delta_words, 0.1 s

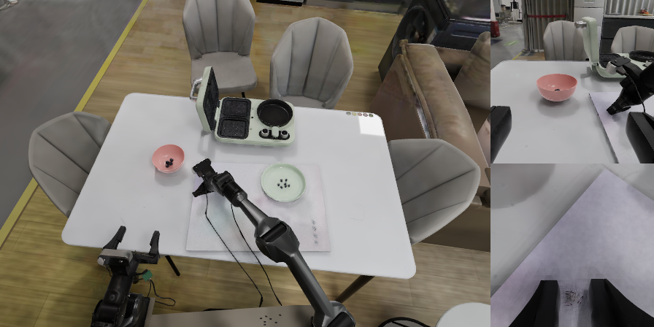R -123 1006 581, -35 82 45, 79 -1 62, 19. L -290 836 310, 12 7 99, 99 2 -12, 84. Camera 1029, 2 83 56, 100 -3 0

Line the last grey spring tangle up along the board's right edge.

R right 1 down 3 near 2 tipnear 1 close 7 L right 0 open 1
